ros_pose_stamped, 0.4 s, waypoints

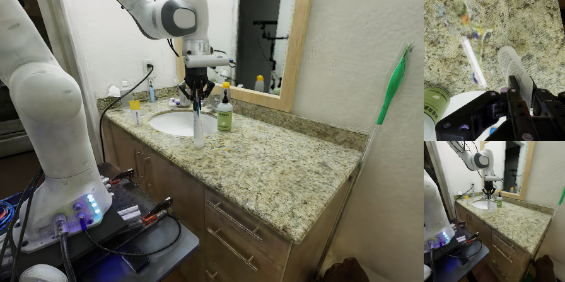R 415 -27 162, 0 -1 -100, -91 41 0, 14. Camera -82 -566 382, 66 61 -44, 69 -73 1
pose: {position: {x: 0.4155, y: -0.0270, z: 0.1620}, orientation: {x: 0.544, y: -0.839, z: 0.003, w: 0.001}}
gripper: {position: 0.0143}

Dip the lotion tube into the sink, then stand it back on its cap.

pose: {position: {x: 0.4158, y: -0.0273, z: 0.1985}, orientation: {x: 0.544, y: -0.839, z: 0.003, w: 0.001}}
gripper: {position: 0.0001}
